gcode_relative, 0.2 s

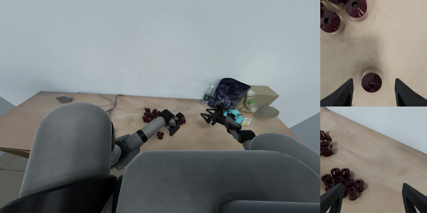R 492 -258 191, 76 59 -28, 61 -79 -1, 63. L 430 -40 74, 23 -27 -94, -76 -65 0, 44. Base. Camera 62 60 702, 69 0 -72, 0 -100 0

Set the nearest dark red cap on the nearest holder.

T1 G91 G1 X0.0 Y0.0 Z0.0 A0.0 B0.0 C0.0 S64.2
T2 G91 G1 X-5.6 Y6.7 Z-0.3 A0.1 B0.1 C-0.1 S45.0
